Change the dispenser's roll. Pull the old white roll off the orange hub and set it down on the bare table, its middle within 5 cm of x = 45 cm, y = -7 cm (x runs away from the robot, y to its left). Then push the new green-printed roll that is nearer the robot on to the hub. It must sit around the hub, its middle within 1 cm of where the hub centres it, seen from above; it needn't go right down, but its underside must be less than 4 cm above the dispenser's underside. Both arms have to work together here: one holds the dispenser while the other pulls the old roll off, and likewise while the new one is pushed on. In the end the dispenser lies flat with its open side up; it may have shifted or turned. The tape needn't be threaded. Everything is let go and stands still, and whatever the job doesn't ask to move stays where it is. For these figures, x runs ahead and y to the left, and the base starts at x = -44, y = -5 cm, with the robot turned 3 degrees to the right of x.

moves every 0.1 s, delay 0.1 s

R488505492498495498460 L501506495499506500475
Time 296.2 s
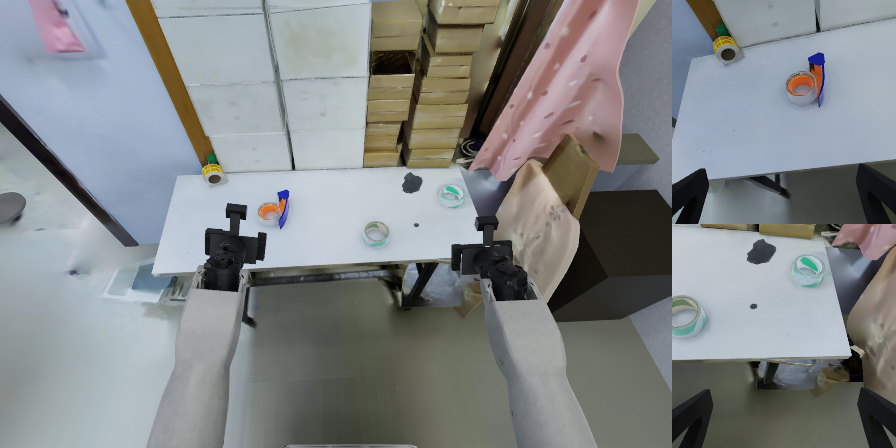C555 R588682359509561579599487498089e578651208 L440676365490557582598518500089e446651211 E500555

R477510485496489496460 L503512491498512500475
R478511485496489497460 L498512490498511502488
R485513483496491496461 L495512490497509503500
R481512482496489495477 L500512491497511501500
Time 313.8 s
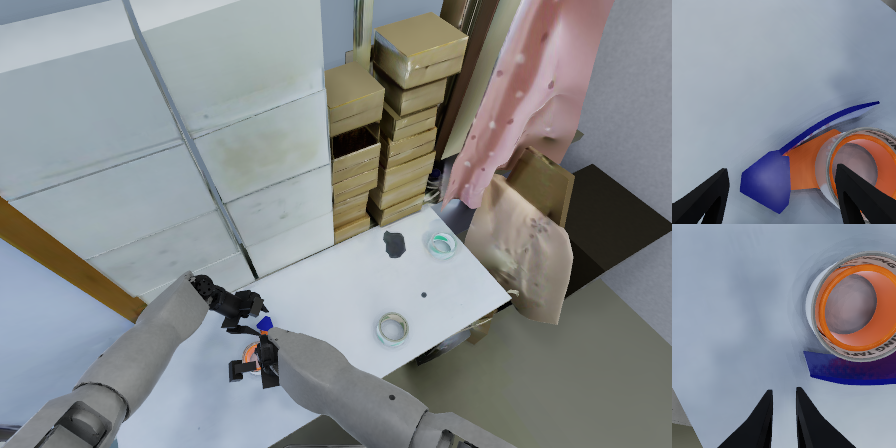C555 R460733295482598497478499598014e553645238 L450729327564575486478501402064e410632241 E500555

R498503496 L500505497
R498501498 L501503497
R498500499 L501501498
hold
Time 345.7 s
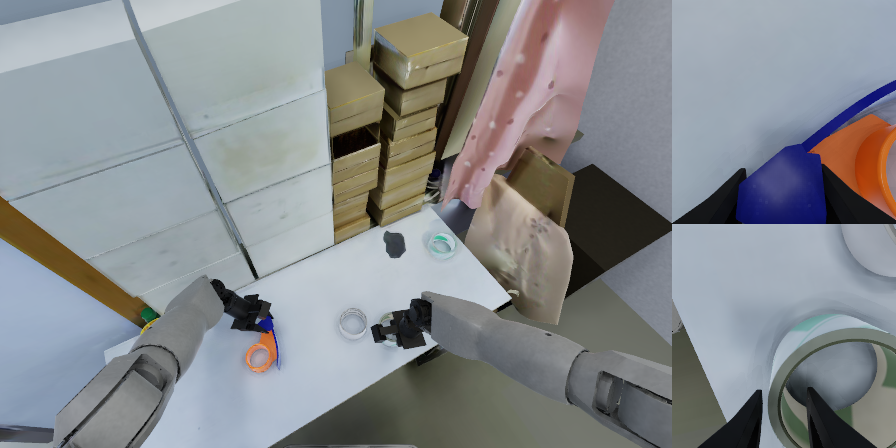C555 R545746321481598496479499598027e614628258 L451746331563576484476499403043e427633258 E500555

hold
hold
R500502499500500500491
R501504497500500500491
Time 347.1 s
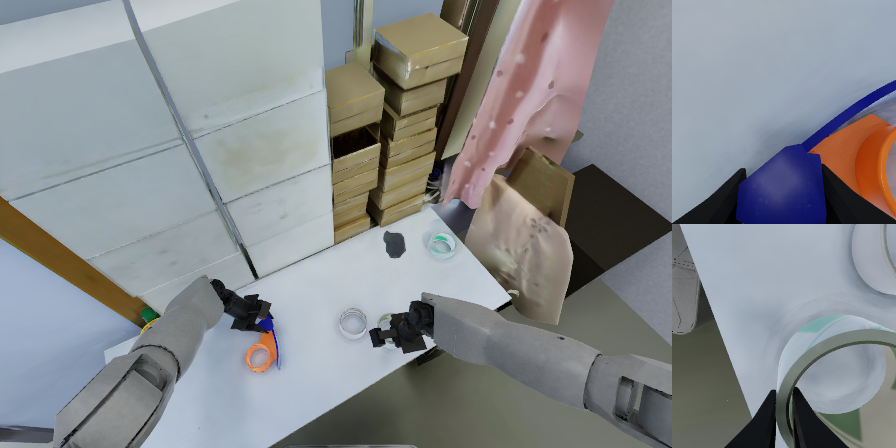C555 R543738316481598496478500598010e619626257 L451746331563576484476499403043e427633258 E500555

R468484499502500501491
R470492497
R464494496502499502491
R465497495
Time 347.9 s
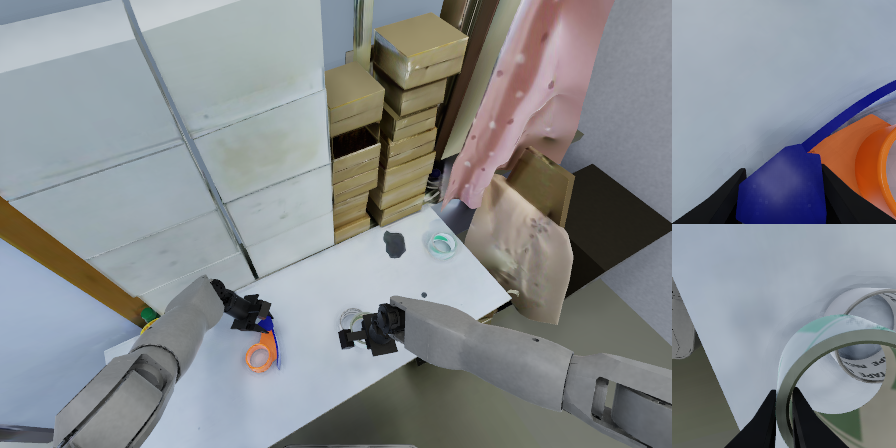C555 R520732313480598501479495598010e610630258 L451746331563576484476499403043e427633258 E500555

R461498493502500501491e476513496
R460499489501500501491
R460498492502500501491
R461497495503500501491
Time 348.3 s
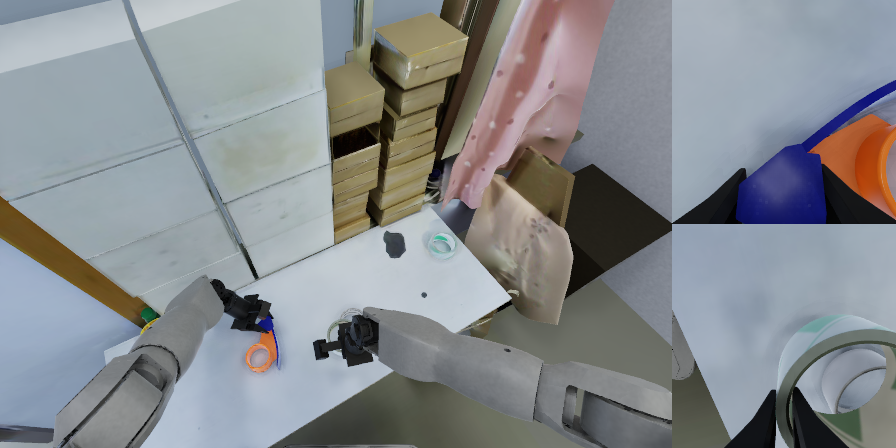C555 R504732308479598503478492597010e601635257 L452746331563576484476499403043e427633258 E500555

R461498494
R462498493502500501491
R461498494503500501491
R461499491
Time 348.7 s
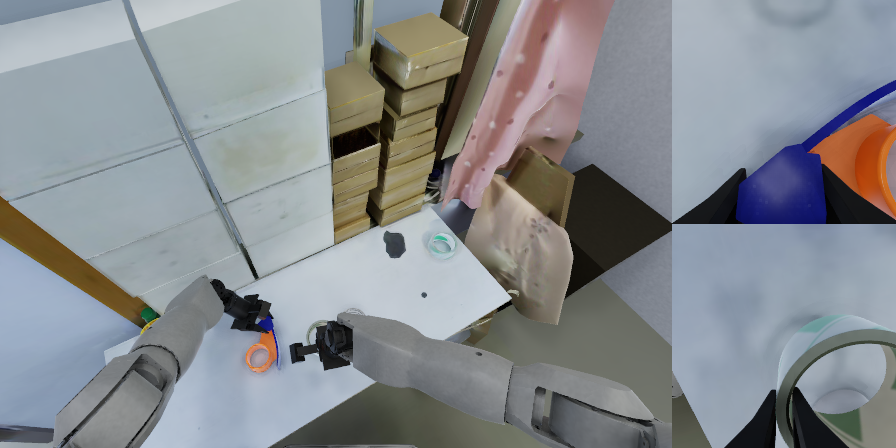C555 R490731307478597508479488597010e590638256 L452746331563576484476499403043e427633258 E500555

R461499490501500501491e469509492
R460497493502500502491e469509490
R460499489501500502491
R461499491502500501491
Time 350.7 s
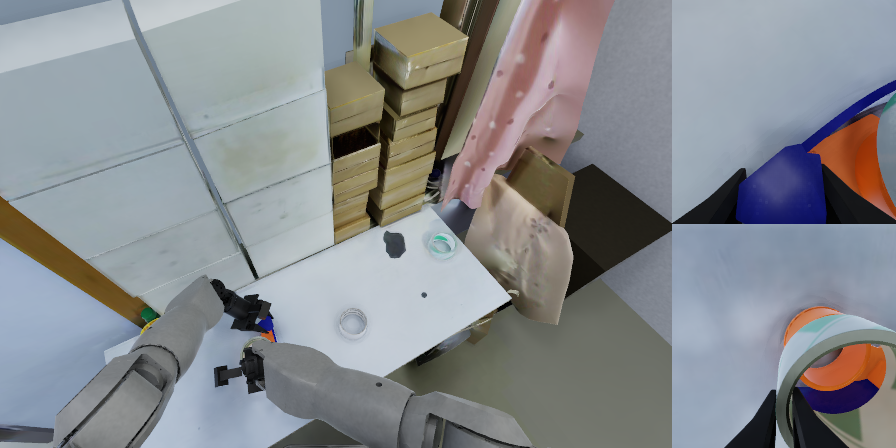C555 R449735296478597511479484596010e552642247 L452746331563576484476499403043e427633258 E500555

R496500501
R498498501
R499499501
hold
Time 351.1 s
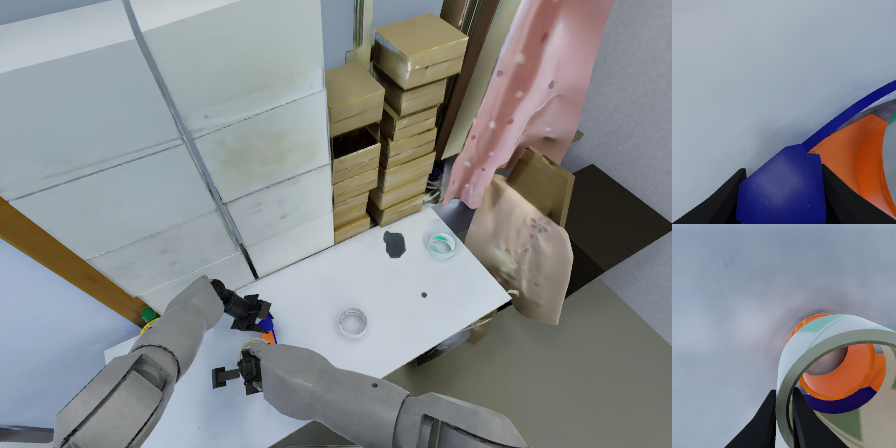C555 R448736296478597511479484596010e550642247 L452746331563576484476499403043e427633258 E500555

hold
R499498502
R499499501
hold
R500501501
R499502501501500499491
R499504502
R498505502
R498504504
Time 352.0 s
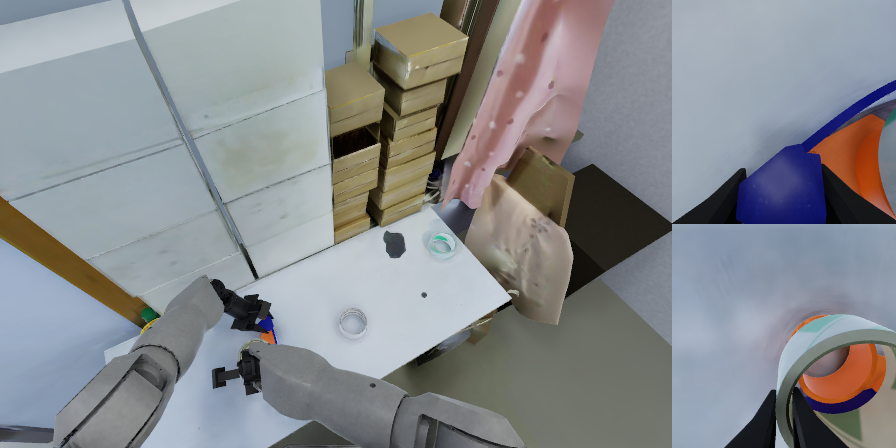C555 R448737296478597511479484596010e549642247 L452746331563576484476499403043e427633258 E500555

R498503506
R499503505499500500491
R499502505498500500491
R499503505496500499491
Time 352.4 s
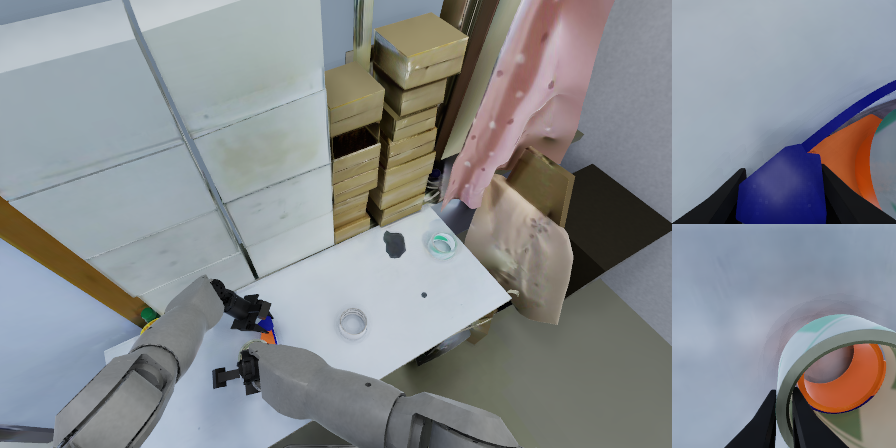C555 R448739297478597510478485596010e546641248 L452746331563576484476499403043e427633258 E500555

R499504504494500498491
R498504503494500498491
R498504502494500499491
R499505501496500499491
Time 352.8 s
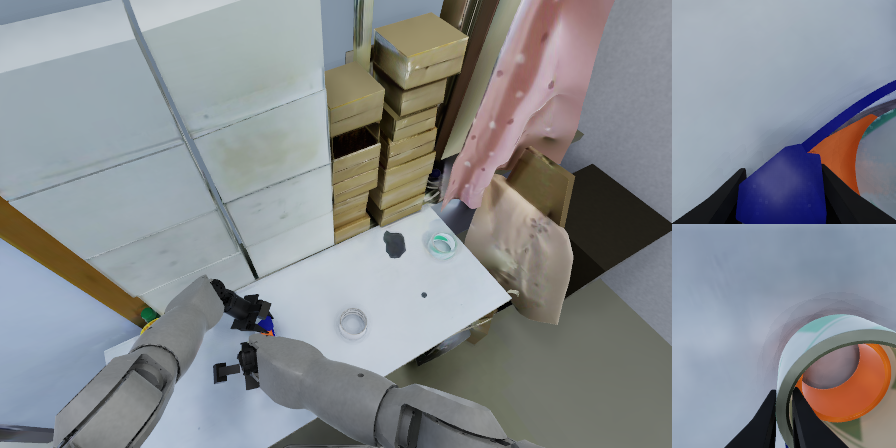C555 R448742298481598503478493597010e543639250 L452746331563576484476499403043e427633258 E500555

R499502501e496497505 Le498500498
Re501498506 Le499500498
R500501503
R502502503e500498506 Le499501498
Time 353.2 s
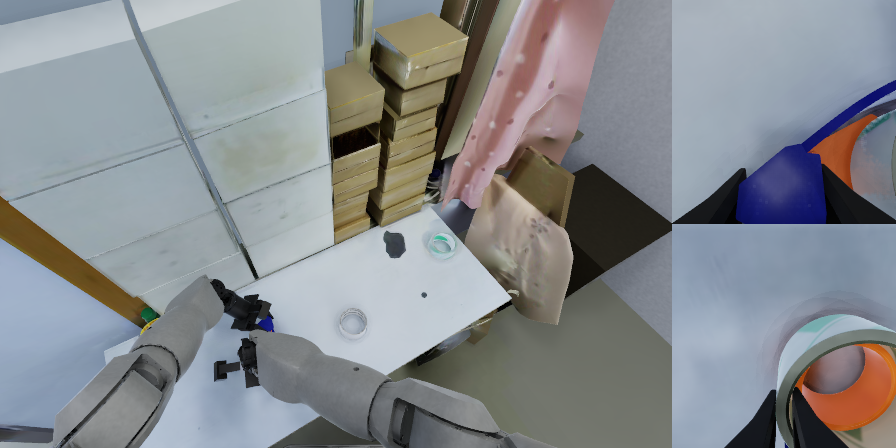C555 R447742298481598500478495598010e541638252 L452746331563576484476499403043e427633258 E500555

R500504502
R501502502e500497506 Le499500498
Re501497508 Le499500498
R501502502
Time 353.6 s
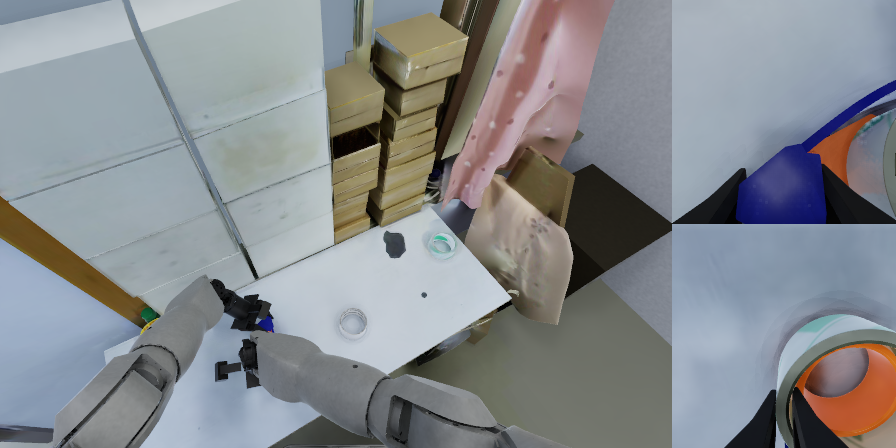C555 R448744298481598501479495598010e540638253 L452746331563576484476499403043e427633258 E500555

R502502503
hold
hold
hold
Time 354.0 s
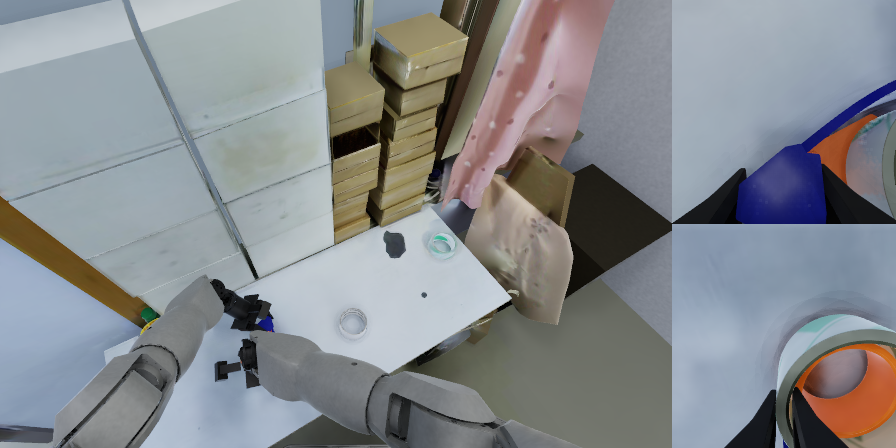C555 R447744298481598501478495598010e540637254 L452746331563576484476499403043e427633258 E500555

R500499501500500500514 L500500500500500500521
R499499501500500500507 L500500500500500500521
R500500501500500500505 L500499500500500500513
hold
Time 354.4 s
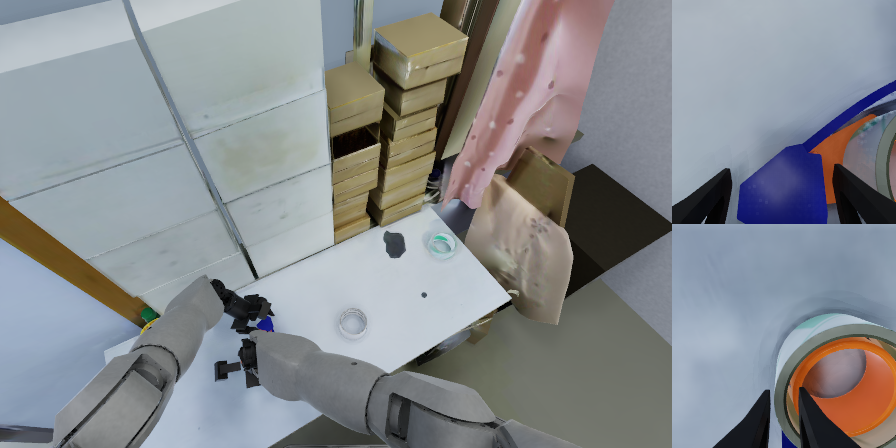C555 R447744299481598501478495597017e540637254 L451746331563576484476499403061e427633258 E500555

hold
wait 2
R501487500 L500488500
R501473500 L500476499
R509466499 L491470495
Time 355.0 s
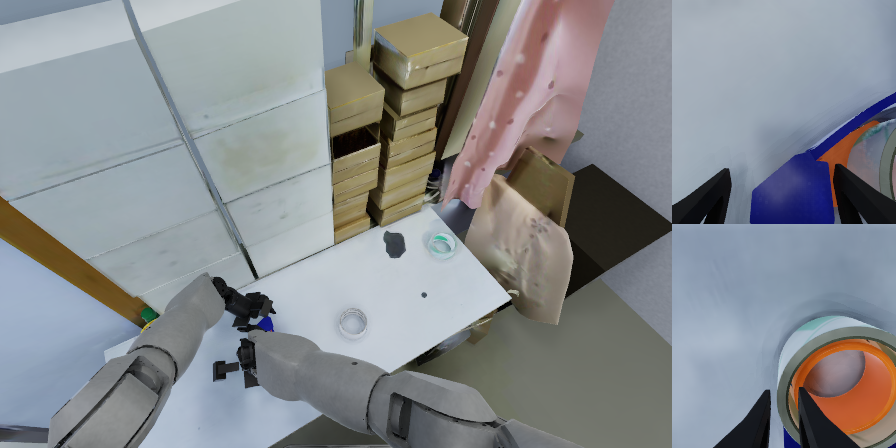C555 R446741298481598500478496598017e542637255 L454742333564575484476500403062e424633256 E500555

R520468499 L480473487
R531477495 L475480482
R531485494 L477487482
R526490493 L481491485
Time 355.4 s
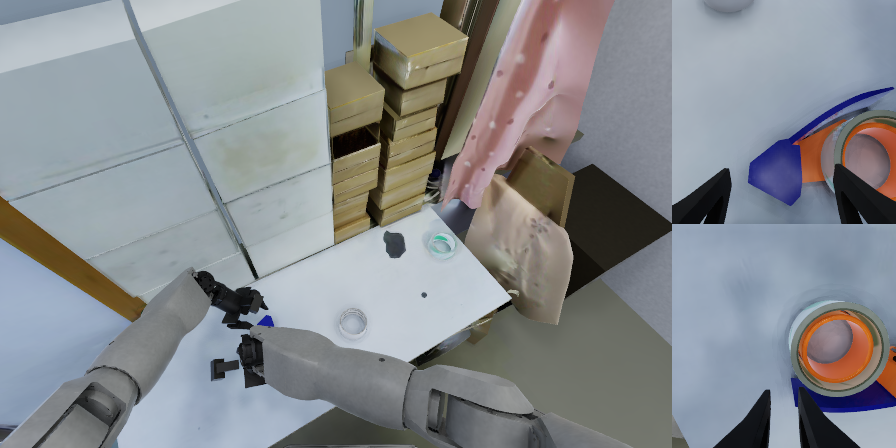C555 R451728296479598500478495597017e556639257 L448731330564576485476501403062e412631247 E500555

R520491495e524505493 L485492488
R511494496e513504492 L493495493
R508497493 L494496495
R507495493 L494496495
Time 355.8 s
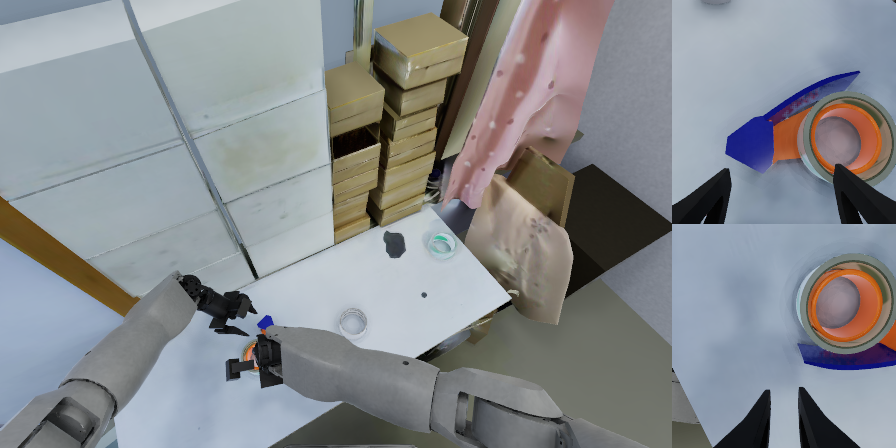C555 R460725296481598501478495597017e566640256 L442729326563576485477500403062e406630242 E500555

R508494494 L494495494
R510497495 L491497494
R511499496e508504490 L491497495
R509498496e507505488 L493497495
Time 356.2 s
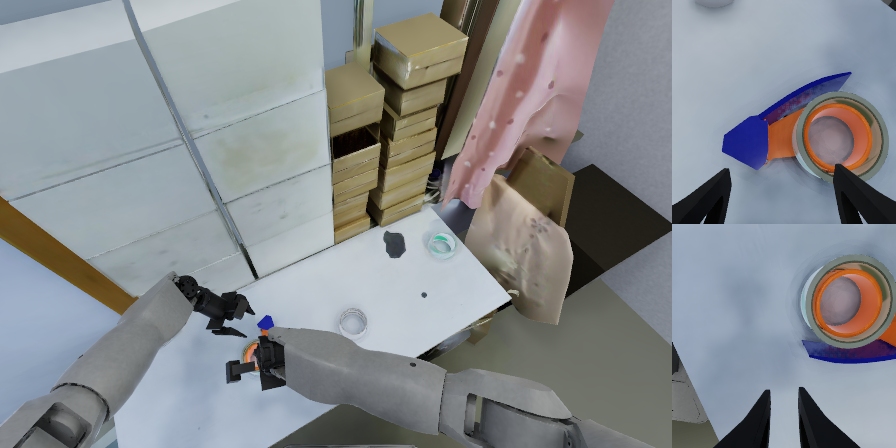C555 R462723294481598501477494597017e569641256 L441727325563576485476500403062e404629240 E500555

R506498491 L495497495
R505498493 L495498495
R504499497 L496499496
R503501499 L498500498
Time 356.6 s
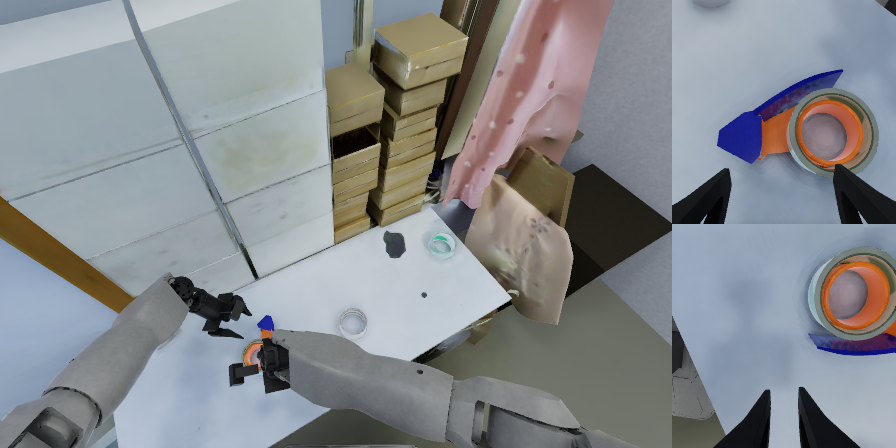C555 R463722293480598501478495597017e571642253 L439726323563576485476500403062e403628239 E500555

R502501498
R501501498
R501501498
hold
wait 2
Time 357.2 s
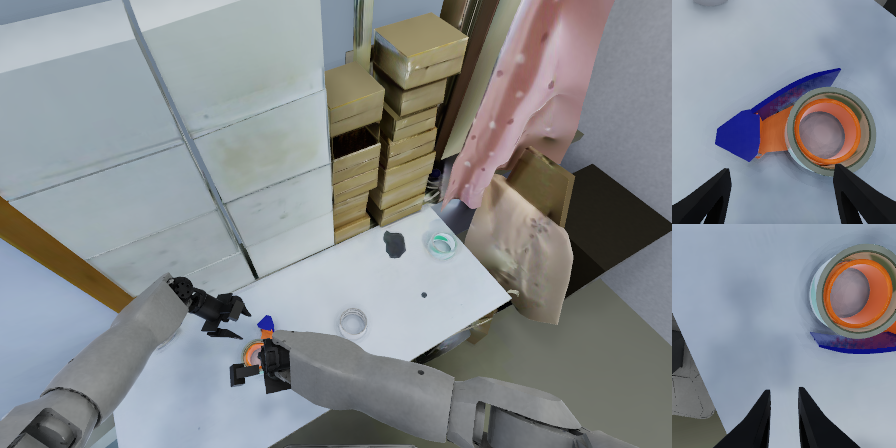C555 R463722292481598501478495597017e571642253 L439726323563576485476500403062e402628239 E500555

hold
hold
hold
hold
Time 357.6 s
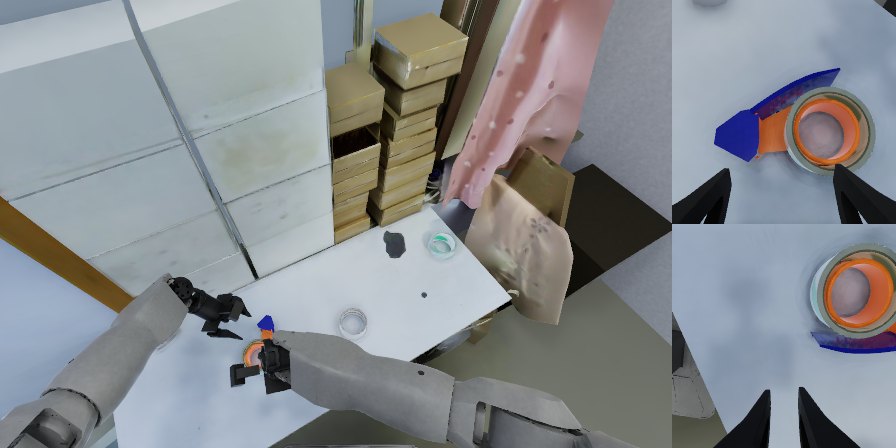C555 R464722292481598501478495597017e571642253 L439726323563576484477500403062e402628239 E500555

hold
hold
hold
hold
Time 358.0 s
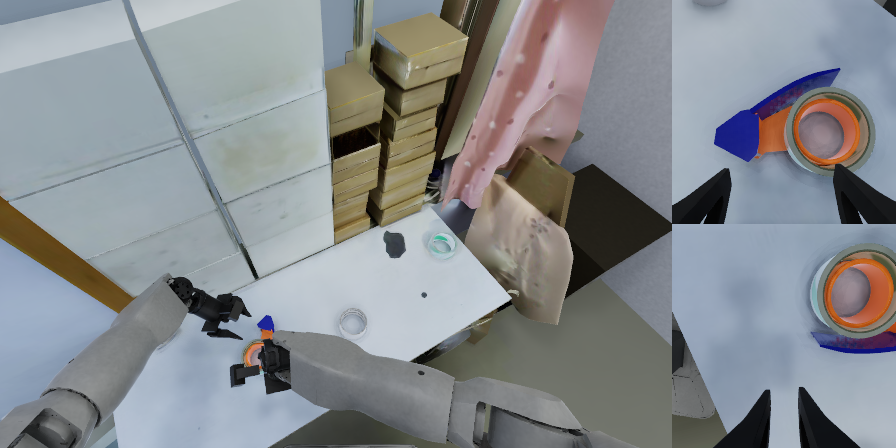C555 R464722292481598501478495597017e571642253 L439726323563576484477500403062e402628239 E500555

hold
hold
hold
hold
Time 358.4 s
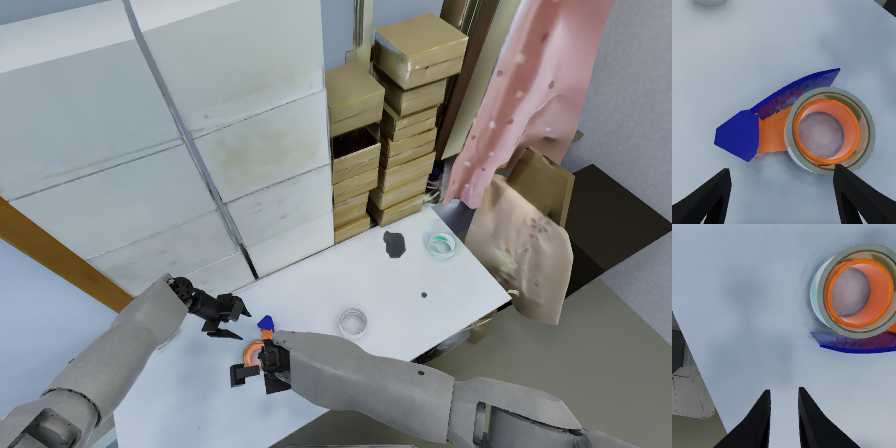C555 R464722292481598501478495597017e571642253 L439726323563576484477500403062e402628239 E500555

done
